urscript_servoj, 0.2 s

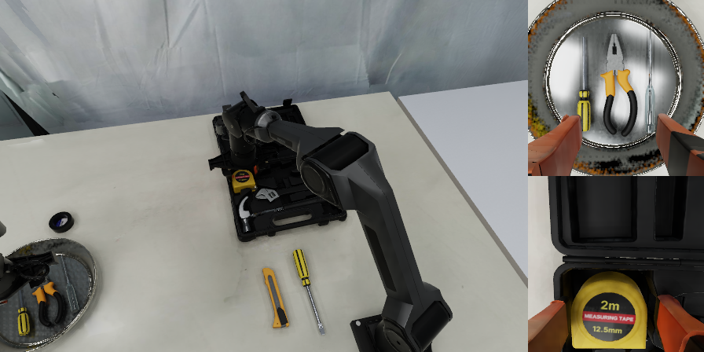R joints 25 133 -104 -4 58 26, 446 -90 43, 14 1 -99, 4 -100 0, 62. L joints 12 72 -31 9 39 -16, 212 350 116, 24 10 -97, 32 -95 -1, 59. Camera -92 -15 717, 60 -15 -78, -21 -98 2
servoj([0.4362, 2.3195, -1.8161, -0.0749, 1.0167, 0.4573]) # right
rq_move(96) # right
servoj([0.2075, 1.2485, -0.5440, 0.1517, 0.6819, -0.2723]) # left
rq_move(103) # left

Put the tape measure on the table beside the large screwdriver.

servoj([0.4363, 2.3244, -1.8032, -0.0766, 1.0151, 0.4603]) # right
rq_move(94) # right
servoj([0.2108, 1.2362, -0.5548, 0.1382, 0.6912, -0.2629]) # left
rq_move(102) # left
